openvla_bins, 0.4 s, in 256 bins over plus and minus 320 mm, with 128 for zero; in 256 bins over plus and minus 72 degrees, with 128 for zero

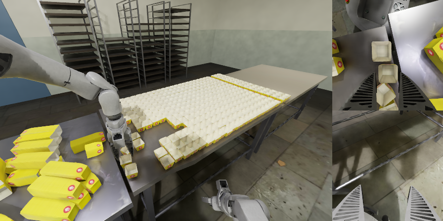R 275 515 776, 1 49 87, 100 0 -2, 119. L -210 229 683, 1 85 53, -94 19 -28, 61. Base. Camera 631, -2 -84 -54

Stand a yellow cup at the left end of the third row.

128 128 128 128 128 128 253 128 129 129 128 129 128 134 128 128 128
